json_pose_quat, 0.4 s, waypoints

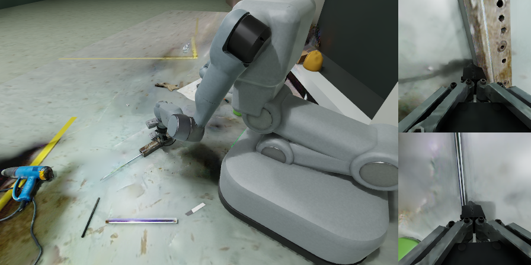R 443 -405 17, -15 3 -99, 97 -19 -16, 0. L 487 96 16, 20 -4 -98, 89 -41 20, 0. Camera -209 740 877, 42 -65 -63, -84 -55 0
{"right": {"position": [0.443, -0.405, 0.017], "rotation": [0.061, -0.768, -0.635, 0.049], "gripper": 0.000}, "left": {"position": [0.487, 0.096, 0.016], "rotation": [0.071, 0.835, 0.541, 0.075], "gripper": 0.000}}

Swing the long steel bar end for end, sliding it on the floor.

{"right": {"position": [0.430, -0.404, 0.016]}, "left": {"position": [0.500, 0.094, 0.024]}}
